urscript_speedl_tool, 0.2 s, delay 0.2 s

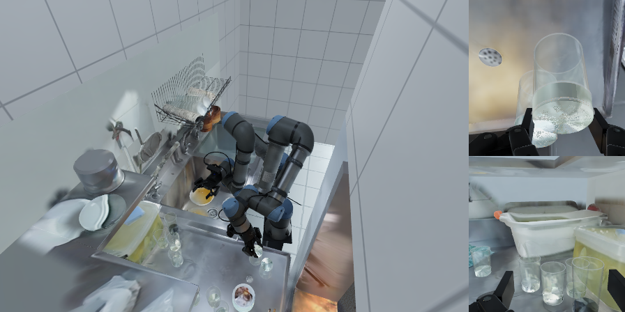R -194 1027 855, -53 1 -85, -85 0 53, 88. L 117 1119 579, 44 87 -23, 47 0 88, 54. Camera 1604, 0 66 76, 100 0 0

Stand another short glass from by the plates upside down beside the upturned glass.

speedl(in_tool([0.000, 0.000, 0.000, 0.00, 0.00, 0.00]), a=5) # right
rq_move(0) # right
speedl(in_tool([0.012, 0.001, 0.020, 0.00, 0.00, 0.00]), a=5) # left
rq_move(213) # left
